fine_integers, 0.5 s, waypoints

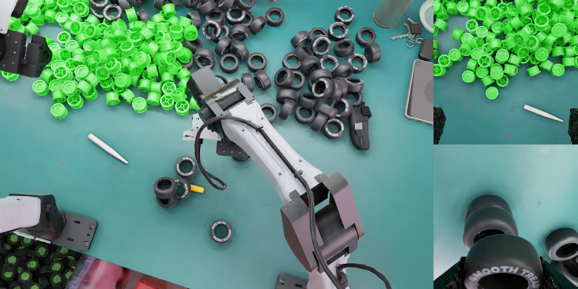R 285 -55 81, 15 -18 -97, 98 16 12, 50. L 273 354 299, 46 0 -89, 0 -100 0, 94. Camera 9 -75 936, 28 8 -96, 27 -96 0
28535,-5461,8091,19000,21997,-531,5046,27269,35374,29941,-30484,52,-7489,9400

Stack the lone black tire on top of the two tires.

28012,-5710,7968,19017,22113,-937,4010,27267,35372,29942,-30485,56,-7488,9400
